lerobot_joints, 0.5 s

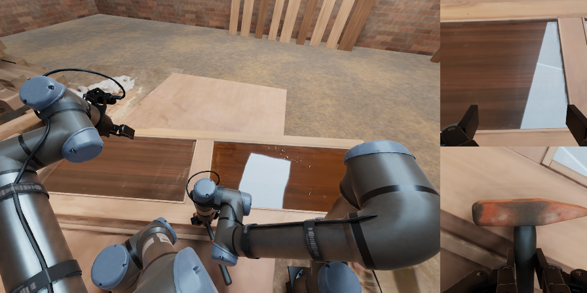R joints -9 -98 -121 -49 88 54, 210 79 57, 3 1 -100, 44 -90 0, 22. L joints -46 -53 -110 -85 70 41, 373 412 410, 50 -1 -87, -2 -100 -1, 87. Camera -99 18 882, 69 3 -72, 6 -100 2
{"right_j1.pos": -8.9, "right_j2.pos": -98.2, "right_j3.pos": -121.3, "right_j4.pos": -49.4, "right_j5.pos": 88.3, "right_j6.pos": 54.4, "right_grip.pos": 25, "left_j1.pos": -45.8, "left_j2.pos": -52.7, "left_j3.pos": -110.3, "left_j4.pos": -84.7, "left_j5.pos": 69.8, "left_j6.pos": 41.0, "left_grip.pos": 100}

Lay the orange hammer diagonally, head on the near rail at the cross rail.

{"right_j1.pos": -10.9, "right_j2.pos": -106.5, "right_j3.pos": -113.8, "right_j4.pos": -49.6, "right_j5.pos": 90.1, "right_j6.pos": 30.1, "right_grip.pos": 0, "left_j1.pos": -45.8, "left_j2.pos": -52.7, "left_j3.pos": -110.3, "left_j4.pos": -84.7, "left_j5.pos": 69.8, "left_j6.pos": 41.0, "left_grip.pos": 100}
